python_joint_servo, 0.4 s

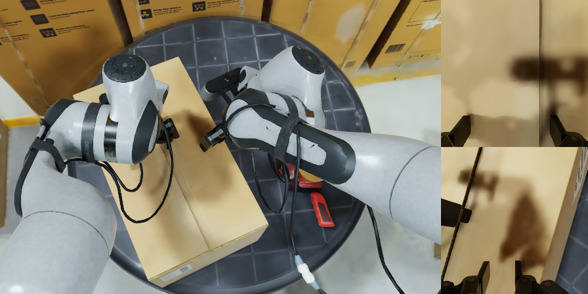R joints 30 2 0 -126 40 135 -30, 467 60 253, -2 51 -86, 54 -72 -44, 32. L joints 3 -7 -17 -133 0 123 -32, 466 207 233, -3 5 -100, 31 -95 -6, 90. Camera 86 82 1164, 37 -5 -93, -12 -99 0
right.servo_j([0.527, 0.032, 0.002, -2.198, 0.701, 2.357, -0.531])
right.gripper.move(0.032)
left.servo_j([0.059, -0.127, -0.292, -2.317, 0.005, 2.140, -0.552])
left.gripper.move(0.090)

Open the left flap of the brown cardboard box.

right.servo_j([0.530, 0.037, 0.006, -2.211, 0.722, 2.379, -0.554])
right.gripper.move(0.033)
left.servo_j([0.075, -0.159, -0.280, -2.359, 0.017, 2.157, -0.536])
